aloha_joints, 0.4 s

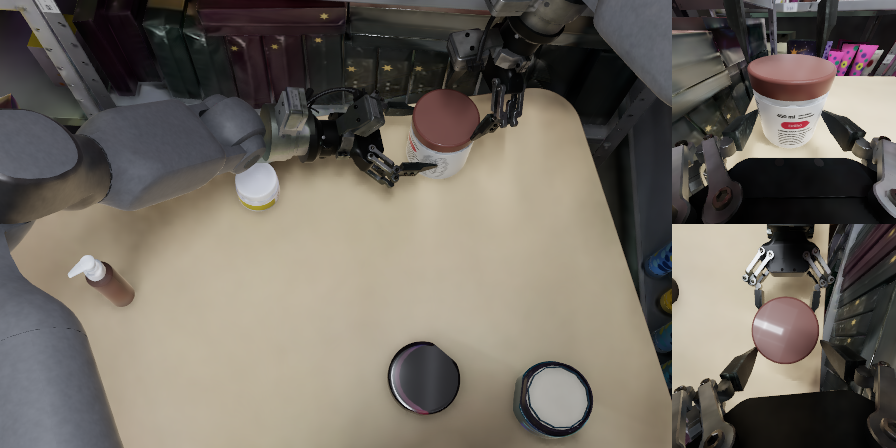R joints 39 81 -100 42 55 8 -74, 609 -22 105, -16 30 -94, 89 45 -1, 88. L joints 158 58 -78 -67 -89 -33 32, 590 15 50, 29 -90 -31, -95 -31 0, 88. Camera 97 78 928, 36 5 -93, 14 -99 0
[2.762, 1.008, -1.368, -1.168, -1.554, -0.573, 0.566, 0.99, 0.674, 1.414, -1.751, 0.734, 0.959, 0.132, -1.284, 1.00]

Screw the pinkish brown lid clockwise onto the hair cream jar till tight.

[2.761, 1.008, -1.368, -1.171, -1.553, -0.573, 0.565, 0.91, 0.683, 1.405, -1.748, 0.763, 0.958, 0.124, -1.266, 0.79]
